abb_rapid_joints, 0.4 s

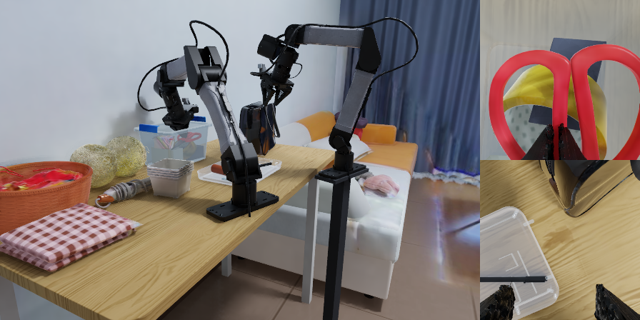R joints 26 74 79 -74 9 31, 256 -134 227, 38 1 -92, -12 -99 -6, 51. L joints -9 130 117 -62 22 57, 485 94 101, 18 -40 -90, -93 -37 -2, 6. Camera -598 780 349, 72 -64 -26, -67 -75 0
T_ROB_R: MoveAbsJ [26.1,74.0,79.3,-74.1,9.4,31.5], vmax, fine, tool0;
T_ROB_R: g_MoveTo 50.9;
T_ROB_L: MoveAbsJ [-8.6,129.8,116.8,-62.0,21.7,56.7], vmax, fine, tool0;
T_ROB_L: g_MoveTo 5.5;

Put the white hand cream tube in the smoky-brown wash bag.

T_ROB_R: MoveAbsJ [39.5,59.7,50.7,-51.5,-11.6,21.2], vmax, fine, tool0;
T_ROB_R: g_MoveTo 50.3;
T_ROB_L: MoveAbsJ [-8.5,129.3,116.5,-61.7,21.3,56.8], vmax, fine, tool0;
T_ROB_L: g_MoveTo 0.0;
